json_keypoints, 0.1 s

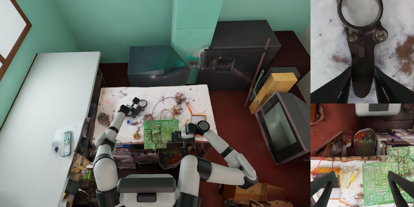R 313 -180 160, 2 1 -100, 2 100 1, 89. L 597 143 26, 36 -26 -90, -56 -83 1, 37. Camera -83 -45 1239, 53 2 -85, 0 -100 -3
{"right": {"points": [310.9, -181.4, 280.2, 311.9, -234.6, 159.6, 313.8, -125.6, 160.8]}, "left": {"points": [553.8, 173.9, 133.2, 581.0, 119.2, 26.1, 613.0, 166.0, 25.3]}}

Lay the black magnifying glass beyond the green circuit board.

{"left": {"points": [554.4, 173.3, 128.1, 594.5, 134.7, 21.3, 605.6, 151.4, 21.3]}}
